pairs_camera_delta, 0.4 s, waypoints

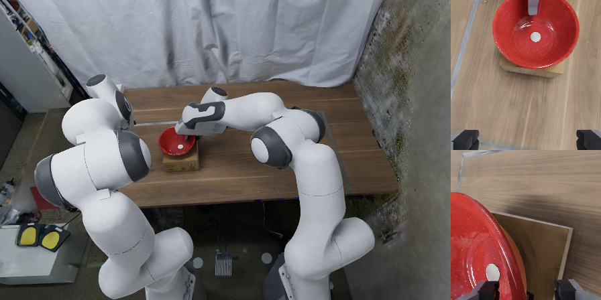R -148 -56 1248, -44 61 66, 84 2 55, 44. L -375 -80 1129, 17 53 83, 24 80 -55, 78. Camera 1125, -2 -55 -83

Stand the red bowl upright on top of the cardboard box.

R: position x=+35 y=-54 z=-68 rotation rx=-0.8 ry=+0.2 rz=-0.2 grip=-1 | L: position x=+0 y=+0 z=+1 rotation rx=+0.1 ry=-0.1 rz=-0.2
